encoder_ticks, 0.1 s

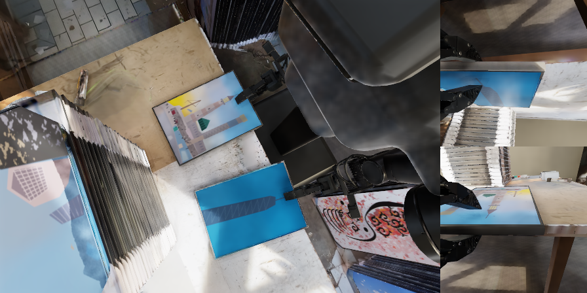R joints 40 -8 31 -61 -114 -22 54, 33 -182 11, 87 1 -48, -48 0 -87, 45. L joints 45 12 -19 -65 103 -11 -49, 38 207 14, 87 -11 -49, 48 -6 87, 43. Camera 248 79 957, -7 -14 -99, -90 44 0
2508,1952,2398,1357,753,1796,2665,45,2557,2187,1826,1303,3219,1918,1492,43

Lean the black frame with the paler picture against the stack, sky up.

2495,1926,2452,1345,700,1763,2673,0,2552,2213,1777,1291,3263,1884,1490,0
